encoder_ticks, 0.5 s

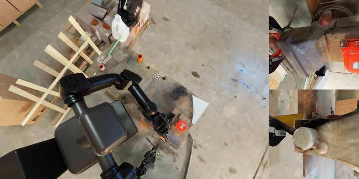R joints 45 -17 -14 -82 -18 -32 29, 212 -371 5, 90 26 -34, 28 -96 2, 0. L joints -54 1 -85 -85 157 2 49, 297 -281 183, -11 -67 -73, 23 -73 64, 47. Camera 205 -24 1034, 12 19 -98, 85 -52 0
2564,1856,1889,1116,1848,1681,2377,0,1429,2063,1076,1076,3834,2066,2607,47

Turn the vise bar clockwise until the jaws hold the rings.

2717,1857,1932,880,1882,1746,2272,0,1429,2063,1076,1076,3834,2066,2607,5
